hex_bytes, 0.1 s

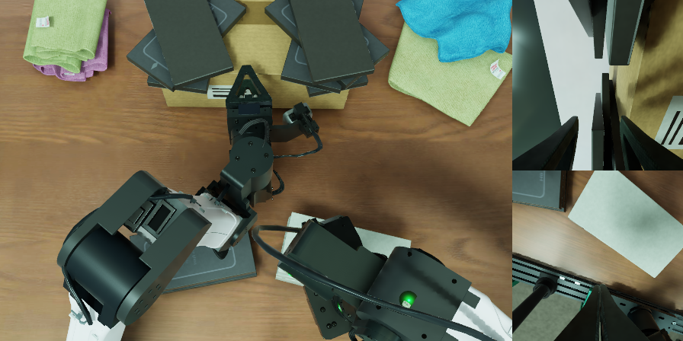R 105 707 92, -7 98 17, 93 0 36, 0. L -14 746 425, -4 0 100, 0 100 0, 40. Camera 904, 0 94 35, 100 0 0

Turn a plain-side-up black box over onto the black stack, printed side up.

800800800800800800FFF80680181B80080080090E
